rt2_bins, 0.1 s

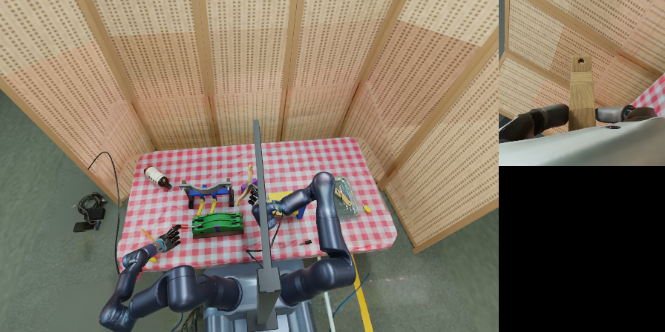R 417 4 311, 93 36 11, 25 -39 -88, 25, tips -10 92 118, -27 114 147, -30 76 98, -43 78 82, -58 81 72. L 344 351 89, 80 -59 1, 20 25 -95, 19, tips -3 93 114, 16 110 146, 17 78 90, 32 83 76, 51 85 69. Camera -151 23 1282, 56 -2 -83, -7 -100 -2

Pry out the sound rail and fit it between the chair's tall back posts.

0 125 120 127 136 130 115 255 128 128 128 128 128 128 128 128 128 128 128 128 128 128 128 128 128 128 128 128 128 255 128 128 128 128 128 128 128 128 128 128 128 128 128 128 128
